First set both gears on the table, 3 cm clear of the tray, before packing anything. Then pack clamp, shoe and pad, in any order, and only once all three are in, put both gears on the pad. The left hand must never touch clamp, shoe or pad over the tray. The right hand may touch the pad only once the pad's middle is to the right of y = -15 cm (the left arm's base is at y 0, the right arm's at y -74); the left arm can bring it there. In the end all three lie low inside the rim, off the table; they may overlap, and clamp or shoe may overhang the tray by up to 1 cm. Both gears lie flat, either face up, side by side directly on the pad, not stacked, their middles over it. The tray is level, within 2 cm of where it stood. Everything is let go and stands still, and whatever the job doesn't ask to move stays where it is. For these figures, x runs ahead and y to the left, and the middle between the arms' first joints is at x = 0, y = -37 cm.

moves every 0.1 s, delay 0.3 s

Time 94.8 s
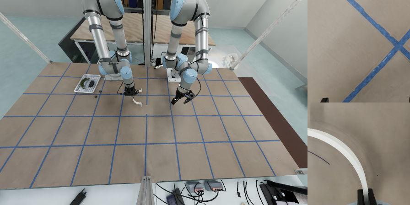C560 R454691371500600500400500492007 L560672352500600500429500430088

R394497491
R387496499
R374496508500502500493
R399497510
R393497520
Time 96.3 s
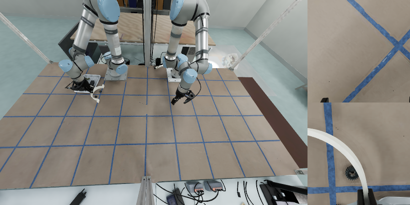C560 R356687384500600501400500499007 L560672352500600500429500430088

R450499574500502499493
R460500567
R469500558
R478500547
R486500534500501500493
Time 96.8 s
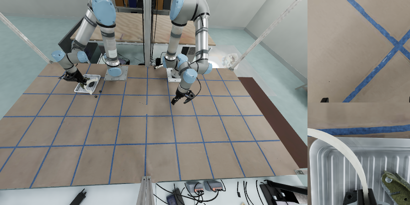C560 R335687408500600500400500501007 L560672352500600500429500430088

R492500522
R496501513
R499501507
R500501503
hold
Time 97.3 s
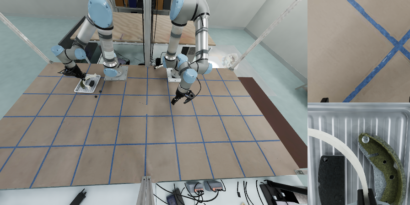C560 R330686418500600500400500502007 L560672352500600500429500430088

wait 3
R501506500
R500510500
R500515500
R500519500
R500520500
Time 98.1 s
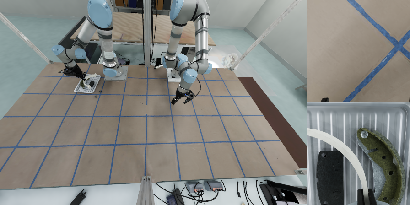C560 R330687419500600500400500502007 L560672352500600500429500430088

R500521500
R500516500
R500515500
R500515500
R500511500
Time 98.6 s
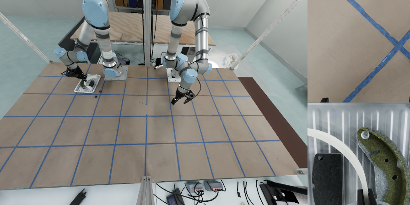C560 R330693419500600500400500502007 L560672352500600500429500430088

R500510500
R500508499
R500506499
R500504499
R501502499500501500514
